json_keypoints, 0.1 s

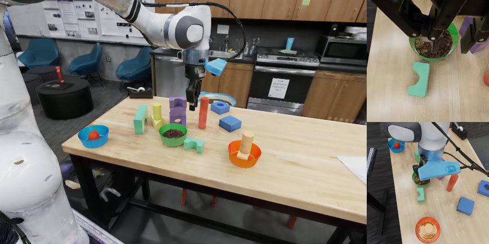R 521 -148 169, -4 -2 -100, 99 16 -4, 35. Camera -124 -427 505, 77 39 -50, 45 -89 2
{"arm": {"points": [525.8, -146.4, 289.0, 494.1, -152.9, 170.3, 548.5, -144.0, 168.0]}}

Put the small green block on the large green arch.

{"arm": {"points": [498.0, -163.7, 264.5, 470.6, -166.6, 144.5, 525.2, -160.7, 144.5]}}
